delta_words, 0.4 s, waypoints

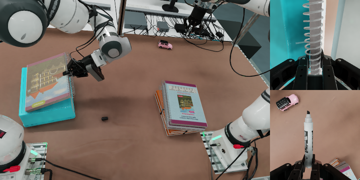R 449 563 936, -5 100 -8, 85 0 -53, 16. L -225 680 577, -83 49 -27, -46 -87 -16, 22. Camera 865, 15 78 61, 98 -18 0

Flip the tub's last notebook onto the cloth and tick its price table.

R right 1 tipaway 0 close 16 L right 7 up 7 away 11 tipnear 3 tipleft 5 close 22
